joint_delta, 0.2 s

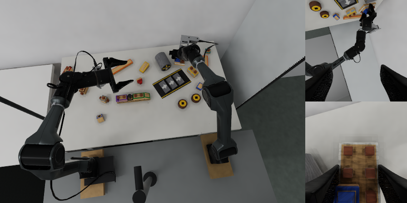R joints 9 131 -106 -7 49 25, 557 -214 56, 36 -4 -93, -23 -97 -5, 63. L joints -10 85 -66 -76 61 -67, 333 77 308, 31 -90 -32, 94 23 27, 81. Camera -46 -5 908, 37 -2 -93, -9 -100 -2

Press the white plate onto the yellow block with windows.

R527479515424545644459 L500500500500500500501
